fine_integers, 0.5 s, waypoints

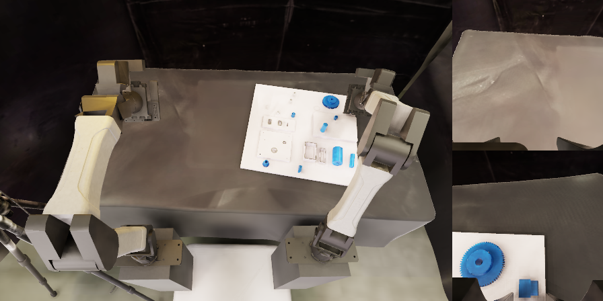R 476 -443 25, 68 -12 -73, -18 -98 0, 41. L 333 248 212, 72 0 -69, 0 -100 0, 73. Camera -145 14 821, 51 0 -86, -1 -100 -1
47629,-44307,2522,28495,-2626,11341,4098,33345,24777,21239,28897,57,12312,7314

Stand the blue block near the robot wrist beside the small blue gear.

49017,-44515,2318,28240,-2570,11772,4047,33342,24776,21232,28904,56,12293,7314
